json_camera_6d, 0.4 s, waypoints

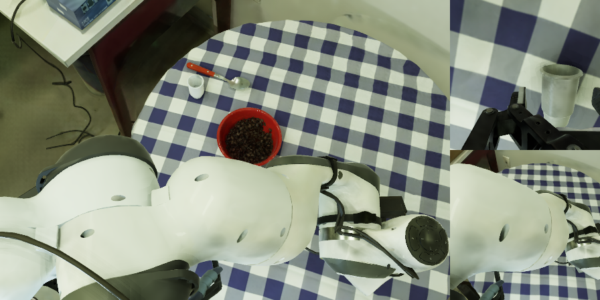R 288 236 860, 0 30 95, 100 0 0, 74. Camera 928, 0 -36 -93
{"arm": {"position": [0.288, 0.236, 0.860], "rotation": [-0.004, -0.953, 0.303, 1.000, -0.002, 0.005], "gripper": 0.074}}

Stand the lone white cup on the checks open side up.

{"arm": {"position": [0.288, 0.243, 0.872], "rotation": [-0.008, -0.775, 0.632, 1.000, -0.001, 0.013], "gripper": 0.074}}
